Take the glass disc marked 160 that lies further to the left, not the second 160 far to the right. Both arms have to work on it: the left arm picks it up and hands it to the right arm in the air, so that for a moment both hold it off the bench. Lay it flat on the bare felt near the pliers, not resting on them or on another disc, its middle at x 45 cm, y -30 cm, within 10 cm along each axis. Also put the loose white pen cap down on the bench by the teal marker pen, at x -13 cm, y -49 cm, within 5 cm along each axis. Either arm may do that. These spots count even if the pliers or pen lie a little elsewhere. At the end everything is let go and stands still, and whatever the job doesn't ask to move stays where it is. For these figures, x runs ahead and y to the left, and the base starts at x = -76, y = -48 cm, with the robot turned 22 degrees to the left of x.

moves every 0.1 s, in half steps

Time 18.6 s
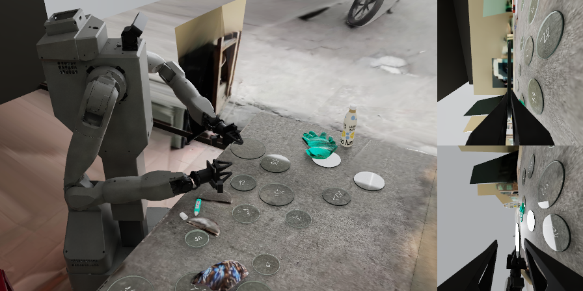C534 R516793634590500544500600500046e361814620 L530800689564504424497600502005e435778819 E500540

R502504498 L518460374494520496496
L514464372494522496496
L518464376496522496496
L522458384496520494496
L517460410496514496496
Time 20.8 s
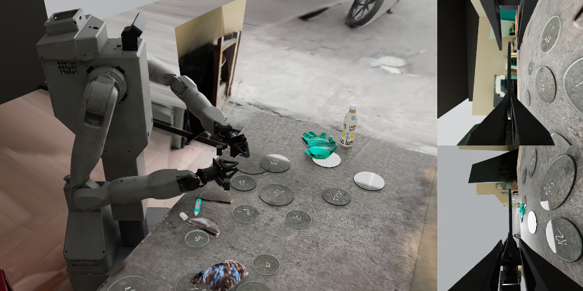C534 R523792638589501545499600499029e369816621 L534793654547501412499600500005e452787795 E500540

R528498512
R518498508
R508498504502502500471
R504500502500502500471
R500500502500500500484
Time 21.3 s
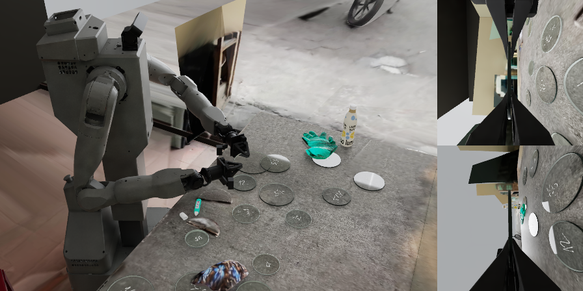C534 R527792639590501544500600500005e372817621 L534792654547500412499600500005e452787795 E500540

hold
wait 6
L500502500500500502540
L500502500500500502540
L500502500500500500532
R500492500 L500506500500500500511
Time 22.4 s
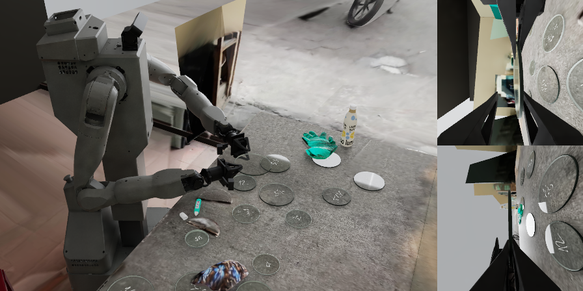C534 R527794639590503544498600498005e372817622 L535791654547500412500600500043e452786795 E500540

R498490500 L500508500
R500494500 L498506500
R500494502 L498504498
L500504500
hold
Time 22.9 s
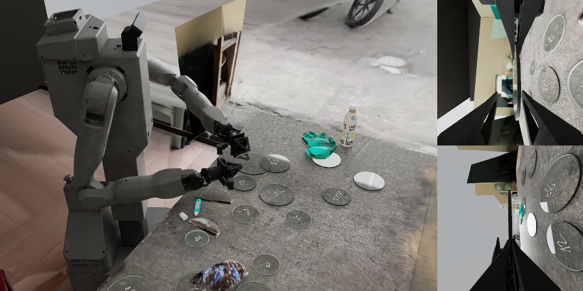C534 R527794639590502544499600498005e373817622 L535791654547499412500600499044e452786796 E500540

hold
R502500502 L496500506
R506500502 L492500514
R526500512 L481502538
R546500521 L471504558
R568500505500506502496 L467510579
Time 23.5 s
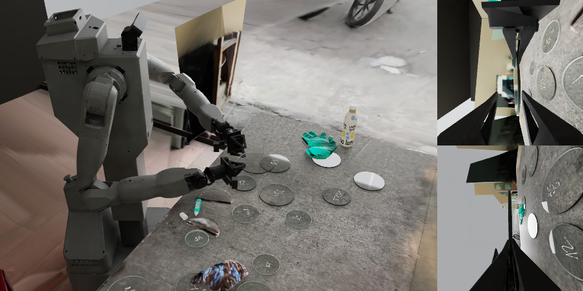C534 R532794642590502544498600498005e378818623 L530790660546499411500600499044e448785801 E500540

R578498483500512504496 L465508583
R581502435500520508496 L463508581
R578504401500526510496 L461506575
R576504375500532512496 L473506556
R574506377498530512496 L481506538
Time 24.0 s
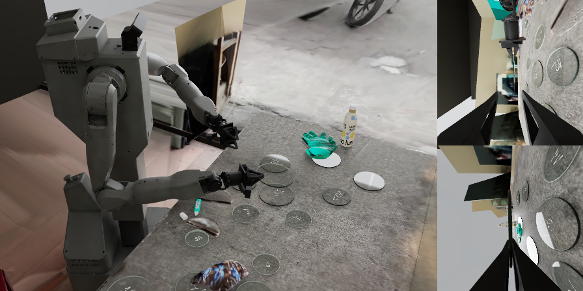C534 R550796623596510525490599500005e394818624 L523791677547500412500600500044e439779816 E500540

R574504381498528512496 L492504518
R574504379498530512496e584490501 L494500504
R574502375498530512496e588486499
R574500375500530512496
R576502381500530512496
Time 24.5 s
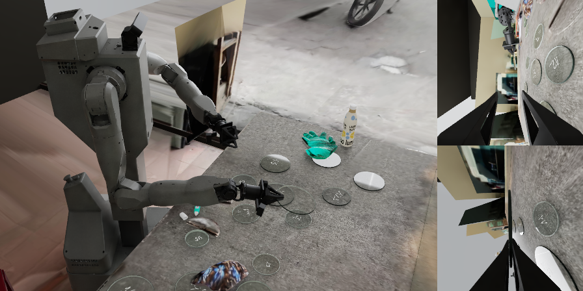C534 R567798592598521500479598504005e414815622 L522792679547500412500600500044e437779817 E500540

R576502383498530512496
R574502377498530512496
R572496367498530512496
R572502379498528510496
R576506397498524510496e598448482
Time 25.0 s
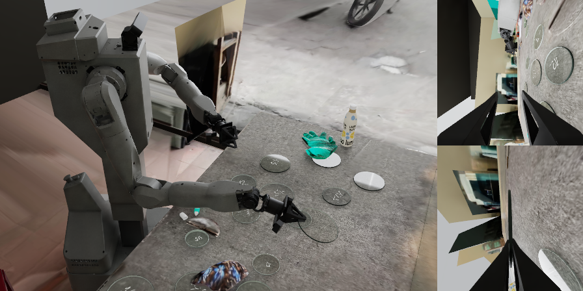C534 R584802565592531477470595510005e435806616 L522792678547500412500600500044e437779817 E500540

R577518429498518508496e592448492
R579526449500514506496
R577532465500510504496
R574536471500508504496
R556530471498508504496
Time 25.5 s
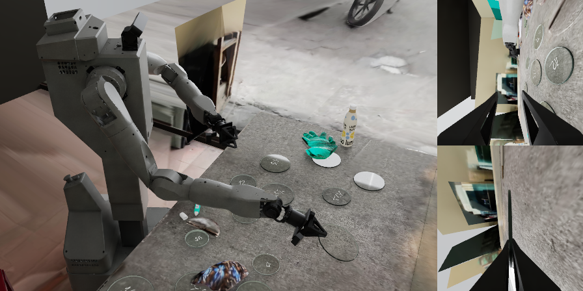C534 R602811555588535468467594513005e454795615 L522792678547500412500600500044e437779817 E500540

R542526473498506504496
R526522480
R514526486
R506522490
R502520494
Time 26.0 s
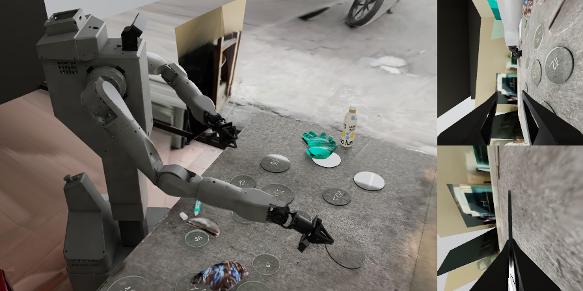C534 R607817553587535466468594514005e461789614 L522792678547500412500600500044e437779817 E500540

R500516494
R498518494
R496516496
R496514496
R496514496500500504540
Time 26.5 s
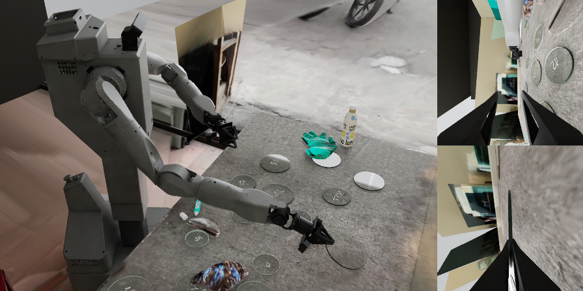C534 R608817552588534466469594513009e461788614 L522792678547500412500600500044e437779817 E500540

R496514496500500504540
R496512496498500504540
R496508496498500504522
R498506496500500502509
R498504498
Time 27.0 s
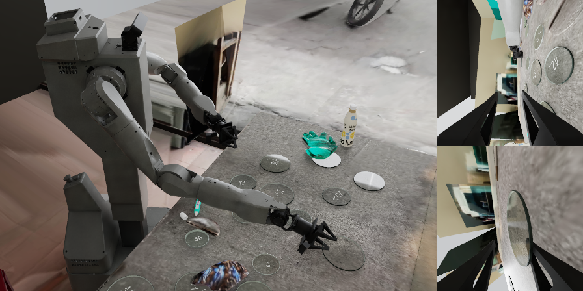C534 R607819552587535466467594513054e461788614 L522792678547500412500600500044e437779817 E500540

hold
hold
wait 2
R500502500
R500504500504500510500
R500508500506500518500
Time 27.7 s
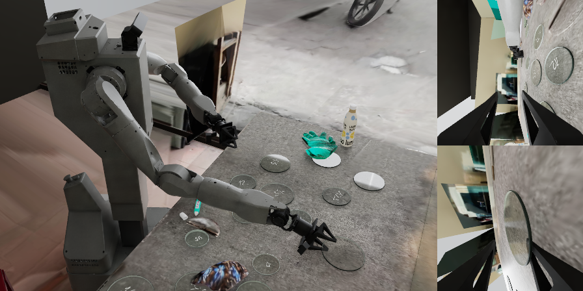C534 R607821552585541467462591515054e462787613 L522792678547500412500600500044e437779817 E500540

R504502498511500530500
R508498496515500538500
R504494496515500536500
R500496498512500528500
R490498502506500516500
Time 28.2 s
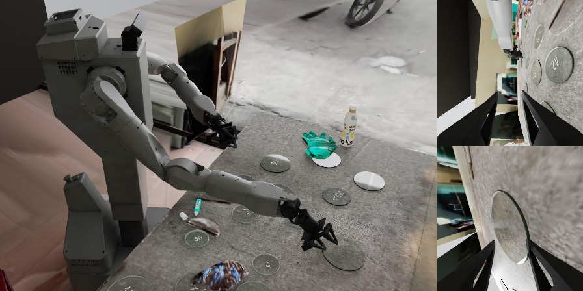C534 R606821552570566473439575524054e469779611 L522792678547500412500600500044e437779817 E500540

R480502506502500508500
R476500510
R468512515
R466510515e472538520
R466502513e472536520
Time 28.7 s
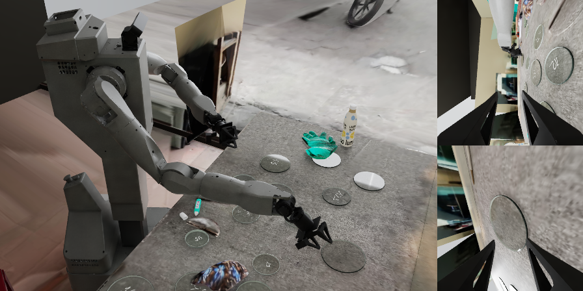C534 R600818551569566471438575524054e464785612 L522792678547500412500600500044e437779817 E500540

R468488525
R464476527
R454458525
R448444523
R444440525
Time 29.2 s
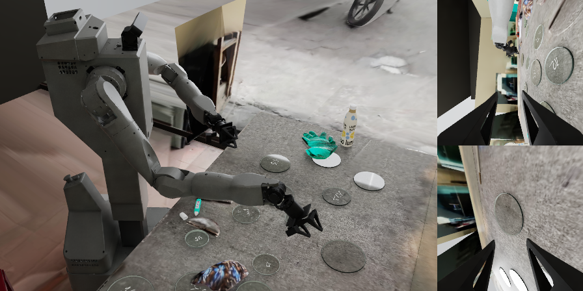C534 R590806557569567472437574523054e457792615 L522792678547500412500600500044e437778817 E500540

R444440525
R456458521
R470476515
R482496508 L500494500
R490500506 L500494500
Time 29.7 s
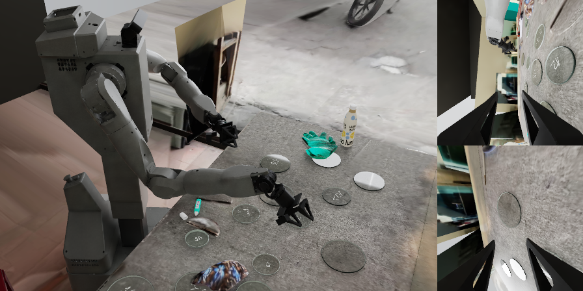C534 R583798560569567472437574523054e451794617 L522791679547499412500600499044e437776817 E500540

R496500502
R498504502
R498504502
hold
hold
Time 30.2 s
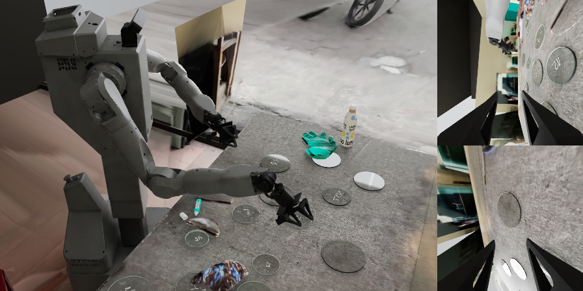C534 R582798560569567472437574524054e451794617 L522791678547499412500600499044e437776817 E500540

hold
hold
R500496498
L500496500
L500496500
